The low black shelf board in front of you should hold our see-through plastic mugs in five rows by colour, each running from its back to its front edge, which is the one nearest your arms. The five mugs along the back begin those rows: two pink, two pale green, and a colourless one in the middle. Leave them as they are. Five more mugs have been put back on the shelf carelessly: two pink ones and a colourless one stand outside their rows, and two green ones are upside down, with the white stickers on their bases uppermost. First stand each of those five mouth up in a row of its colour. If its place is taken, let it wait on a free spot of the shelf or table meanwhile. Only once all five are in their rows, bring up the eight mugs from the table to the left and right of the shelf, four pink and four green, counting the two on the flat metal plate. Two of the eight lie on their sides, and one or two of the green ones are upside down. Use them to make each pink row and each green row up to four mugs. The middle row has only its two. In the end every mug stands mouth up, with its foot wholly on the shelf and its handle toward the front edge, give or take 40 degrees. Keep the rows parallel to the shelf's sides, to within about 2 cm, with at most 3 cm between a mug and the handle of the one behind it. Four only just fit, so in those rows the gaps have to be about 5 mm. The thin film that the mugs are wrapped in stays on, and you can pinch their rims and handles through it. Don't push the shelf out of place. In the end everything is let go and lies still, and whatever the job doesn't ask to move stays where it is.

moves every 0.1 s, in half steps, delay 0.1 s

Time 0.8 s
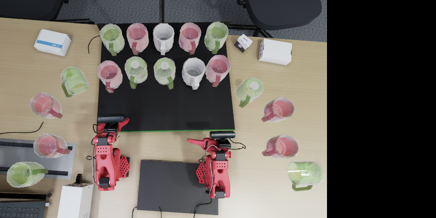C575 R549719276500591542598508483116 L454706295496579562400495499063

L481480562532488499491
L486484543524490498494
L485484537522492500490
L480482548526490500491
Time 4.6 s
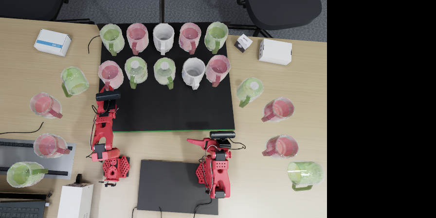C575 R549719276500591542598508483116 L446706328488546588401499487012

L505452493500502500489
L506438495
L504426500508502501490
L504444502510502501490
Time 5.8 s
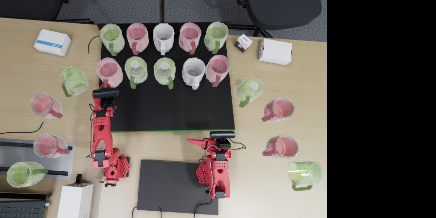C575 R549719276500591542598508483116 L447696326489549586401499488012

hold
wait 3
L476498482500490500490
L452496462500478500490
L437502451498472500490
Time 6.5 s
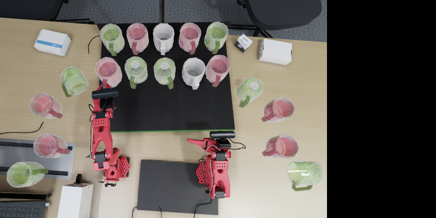C575 R549719276500591542598508483116 L445694325486546588401499484012

L443514447494472499490
L451516442494474497490
L459514449494476497490
L465518447494476497490
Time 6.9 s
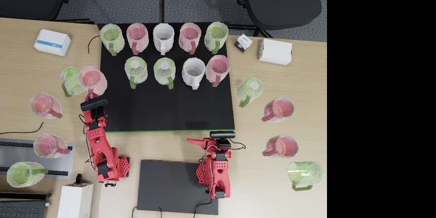C575 R549719276500591542598508483116 L434694314469546583406499466012

L464520439496474498490
L469520447496476496490
L477530448493478495490
L477536442496474496490
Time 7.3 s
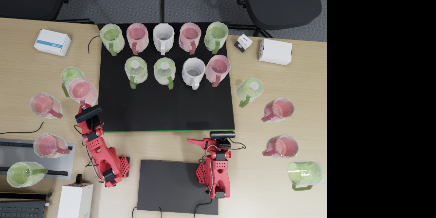C575 R549719276500591542598508483116 L428696304456546577413499451012

L479534450494478497490
L490542477495488494490
L493548495496494496490
L494550497496496496490
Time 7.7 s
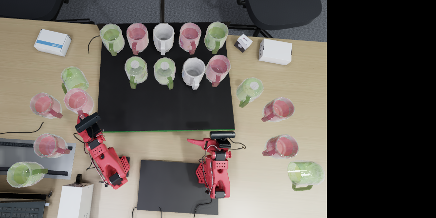C575 R549719276500591542598508483116 L425701297448546572418499442012

L495532494496496496490
L498528496496498496490
L496530500
L496532500493498495490
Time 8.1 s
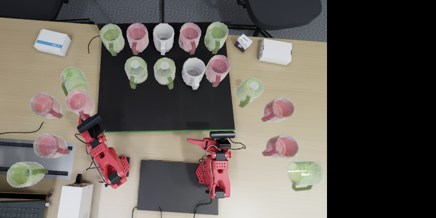C575 R549719276500591542598508483116 L424706297447546572419499441012

L496526498494498497490
L498518496
L498518498
L498524498496498496490
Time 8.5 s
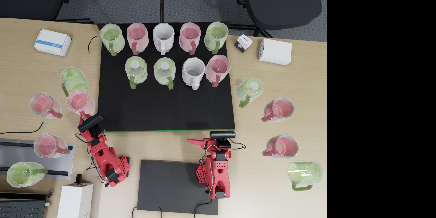C575 R549719276500591542598508483116 L423709298448546571419499441012

L498524500
L498520498
L500514496
L500510496
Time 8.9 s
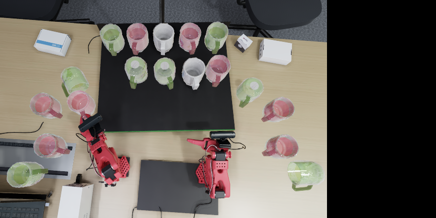C575 R549719276500591542598508483116 L423711299448547571419499441012

L499510494
L500510496
L500510496
L500508496
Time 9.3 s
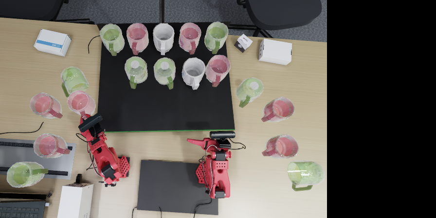C575 R549719276500591542598508483116 L423712299448547571419499441012

L500506496
L502506496
L500504498
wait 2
L493502493500494498525
L487502487500490498525
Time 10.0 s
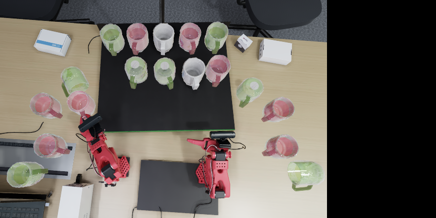C575 R549719276500591542598508483116 L422712298447547571420499440013

L491504493498494498521
L500502498500500498505
L513476487
L524450474
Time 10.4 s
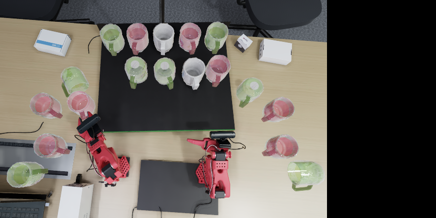C575 R549719276500591542598508483116 L421711297445547569422499438035

L533446491504510502500
L537450513509520505500
L542472538511530507500
L539490555513532509500
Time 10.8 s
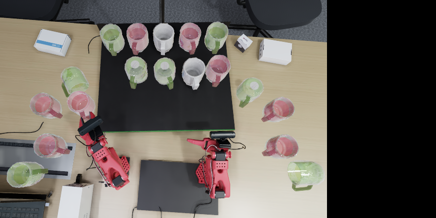C575 R549719276500591542598508483116 L427701296450544575417499444035

L543502558512534505500
L547502558512534505500
L531504533506520503500
L535504531506520501500
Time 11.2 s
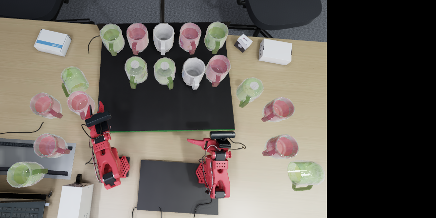C575 R549719276500591542598508483116 L435701307465534587407499463035

L550498544512528505500
L537500531508520503500
L539498529508520501500
L556498539512528503500
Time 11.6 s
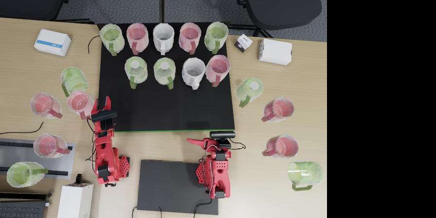C575 R549719276500591542598508483116 L441701313476528593403499475035

L547500530510522501500
L547498526510520501500
L561498531512526501500
L552500523508522501500
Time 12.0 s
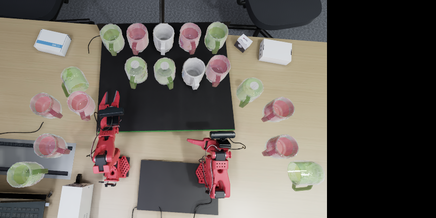C575 R549719276500591542598508483116 L452701320493519598400500493035

L552508519510522501500
L560512521512524499500
L554514517508520499500
L533520511506512499500
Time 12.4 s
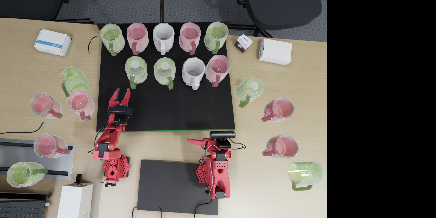C575 R549719276500591542598508483116 L462702324507512599400500507035

L520530504502508500500
L514530503
L512522503
L512518501502504500500
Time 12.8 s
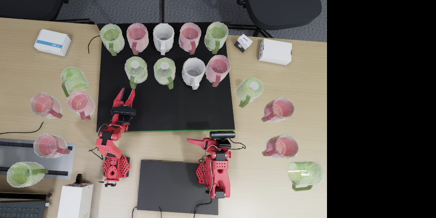C575 R549719276500591542598508483116 L465708326511510599401500511035

L512514501
L510516501
L510514501500504500500
L510516501
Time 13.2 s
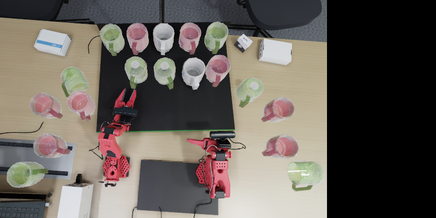C575 R549719276500591542598508483116 L466710326512509599401500512035

L510510501
L508504499
L508502499
L506502499
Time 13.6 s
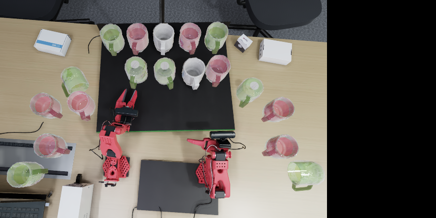C575 R549719276500591542598508483116 L467712326513509599401500513035

L506502499
L506502499
hold
hold
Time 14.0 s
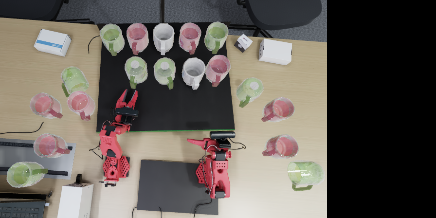C575 R549719276500591542598508483116 L468712326514509599401500514035

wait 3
L504508520
L506516542
L504518550
L504520548
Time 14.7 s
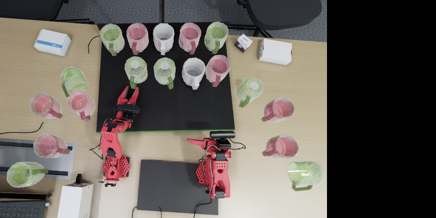C575 R549719276500591542598508483116 L469714331514508599401500514035

L503512528
L499502508
L506502499500502500464
L516504497500506500464
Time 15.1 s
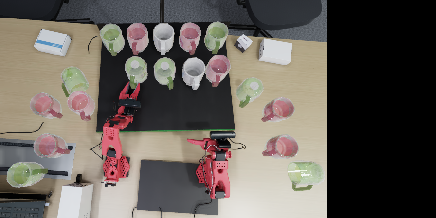C575 R549719276500591542598508483116 L470716336514507599401500514029

L514502497498504500476
L504502500498502500489
L502478496500502500489
L501452494500502500489
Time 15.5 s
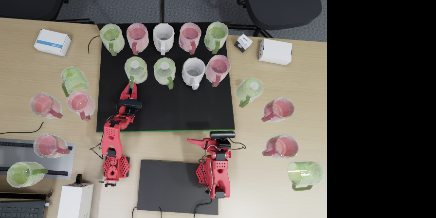C575 R549719276500591542598508483116 L471716335516508598401500516012

L501438492
L497430494
L498456498
L498482500
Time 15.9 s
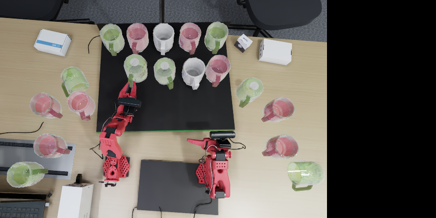C575 R549719276500591542598508483116 L471707334517511598401500517012

L498492500
L498490502
L500490502
L498490502
L498490502
L498492500
L500494500
hold
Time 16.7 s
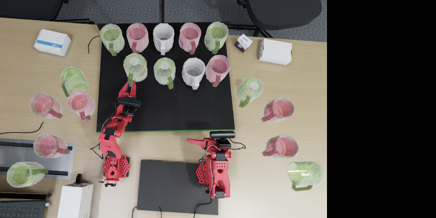C575 R549719276500591542598508483116 L471706334517510598401500517012

hold
hold
L492498503497496486490
L484498503495492470490
L484494505497492464490
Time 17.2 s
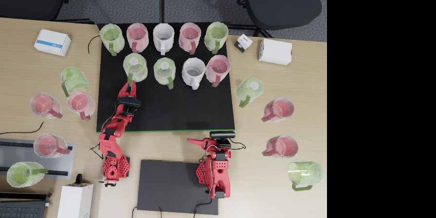C575 R549719276500591542598508483116 L471706334516511598401507516012

L486490505499492464490
L488492505499494462490
L486492505499494462490
L488490505499494462490
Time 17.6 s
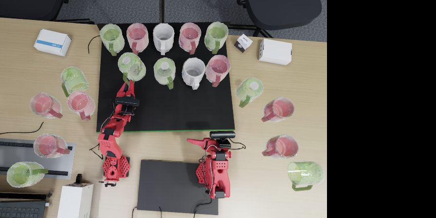C575 R549719276500591542598508483116 L469706335513510599406533509012

L488492505499494464490
L486492505501494464490
L488492505501494464490
L488492505501494464490
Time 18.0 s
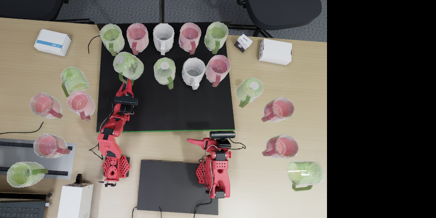C575 R549719276500591542598508483116 L467705335511510599416555504012

L486492503499494462490
L486494503499494462490
L488494505501494464490
L486492505501494464490
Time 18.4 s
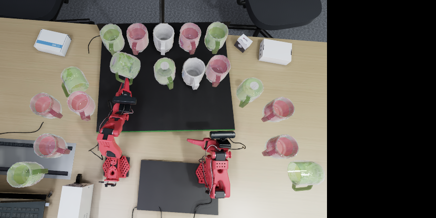C575 R549719276500591542598508483116 L465704336509509599437577499012

L486492503501494464490
L486496503501494464490
L488496503501494462490
L486494503501494464490
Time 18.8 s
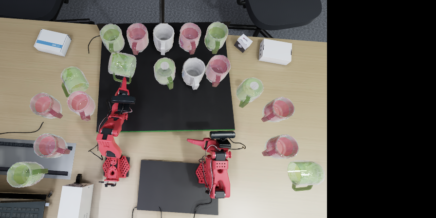C575 R549719276500591542598508483116 L463703336507508599460592495012

L484496503503494464490
L484494505503494462490
L486494505503494464490
L488496503503496464490
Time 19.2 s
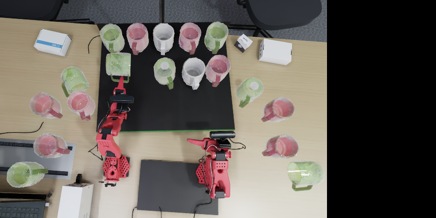C575 R549719276500591542598508483116 L460702337504506600487599494012

L486500503501496464490
L486498503501496464490
L484496503503494464490
L486498503503496464490
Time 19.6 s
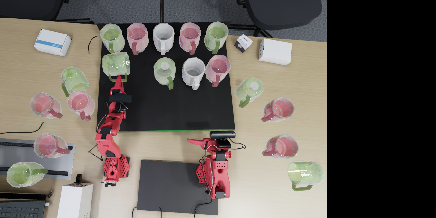C575 R549719276500591542598508483116 L458702337502506600514599494012

L486498503503496464490
L486500501503496464490
L486498501505496461490
L486498503505496463490
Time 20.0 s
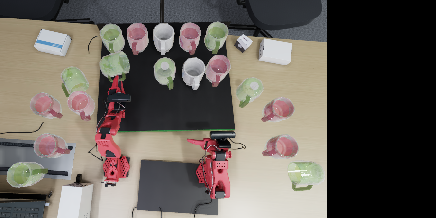C575 R549719276500591542598508483116 L456701337500505600541591496012

L486496503505496463490
L486496503505496463490
L486498501505496463490
L488498501505496463490
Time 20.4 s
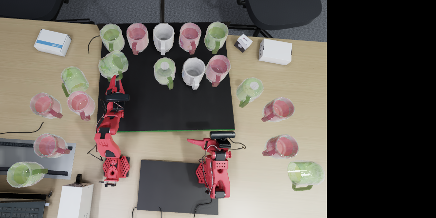C575 R549719276500591542598508483116 L453701338497504600564577499012

L486498501507496463490
L486498503507496463490
L486498503507496463490
L488498501505498463490
